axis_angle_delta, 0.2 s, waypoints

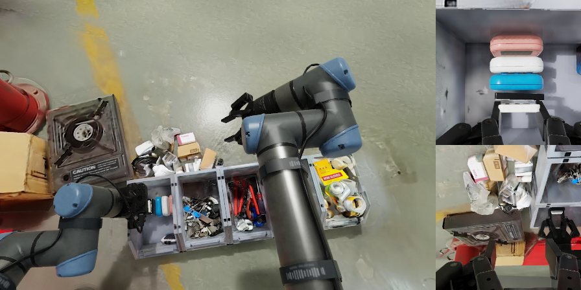R 605 -16 293, -27 68 -68, -93 -38 0, 54. L 361 194 76, 11 -27 -96, -92 -38 0, 38. Camera 339 -56 912, 33 8 -94, 24 -97 0

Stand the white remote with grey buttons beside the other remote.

right position: 0.0 0.0 0.0; gripper: 5.4
left position: 0.0 0.0 0.0; gripper: 0.5
